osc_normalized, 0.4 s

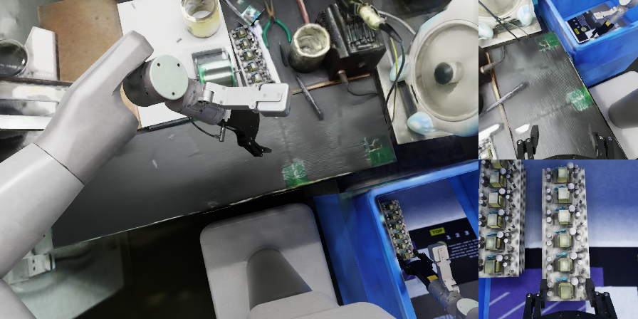R -40 -466 -296, 50 -1 -87, -1 -100 0, 52. L 395 -49 174, -27 -64 -72, -92 38 0, 69. Camera 266 38 773, 14 -3 -99, -25 -97 0

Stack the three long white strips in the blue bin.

[-0.004, 0.003, 0.001, 0.000, 0.000, 0.000, 0.68, 0.000, 0.000, 0.000, 0.000, 0.000, 0.000, -1.00]
